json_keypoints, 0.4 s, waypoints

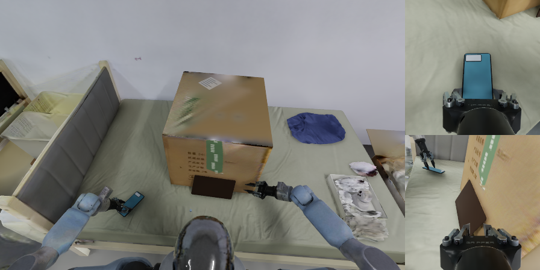R 493 -217 189, 38 76 -54, 93 -30 23, 30. L 406 456 33, 37 -32 -87, -55 -83 8, 71. Camera -90 6 1241, 67 3 -74, 7 -100 2
{"right": {"points": [447.5, -307.3, 253.6, 469.5, -209.2, 183.5, 515.6, -224.2, 194.7]}, "left": {"points": [362.1, 494.7, 138.1, 380.7, 417.9, 36.9, 431.2, 493.8, 29.8]}}

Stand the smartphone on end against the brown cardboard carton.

{"right": {"points": [447.3, -307.4, 253.4, 469.0, -209.2, 183.4, 515.6, -224.3, 194.6]}, "left": {"points": [368.6, 418.2, 164.9, 378.4, 313.5, 97.4, 425.0, 358.2, 70.9]}}
